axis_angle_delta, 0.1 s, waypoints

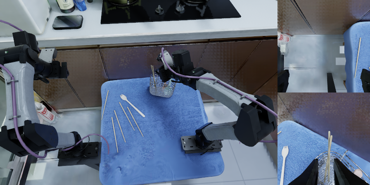R 331 -116 213, 64 49 -59, 57 -82 -6, 19. L 274 357 296, 45 1 -89, 1 -100 -1, 90. Camera -186 10 840, 53 -2 -85, -6 -100 -1

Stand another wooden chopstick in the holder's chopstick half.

right position: -0.1 0.0 -0.2; rotation: -0.18 -0.81 -0.55 1.1; gripper: 1.9
left position: 0.0 0.0 0.0
